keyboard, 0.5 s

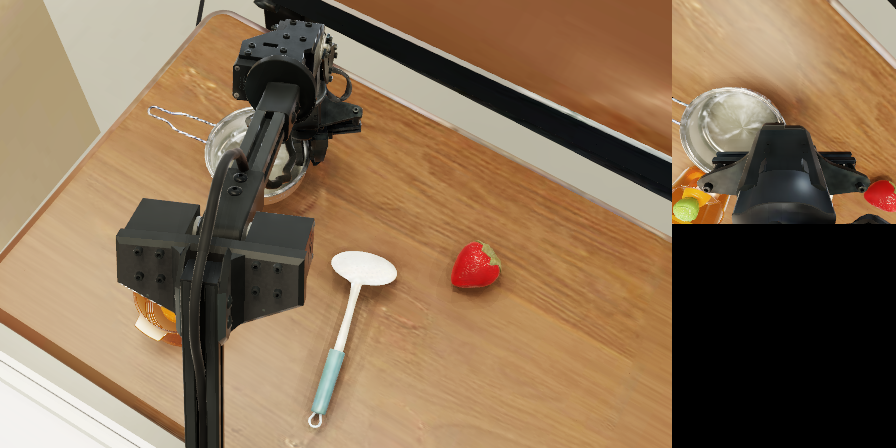R -27 798 465, 0 100 -1, 99 0 10, 9. Camera 857, 0 90 44, 100 0 0

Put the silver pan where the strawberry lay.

> d8 r8 s1 e1 j1 x9
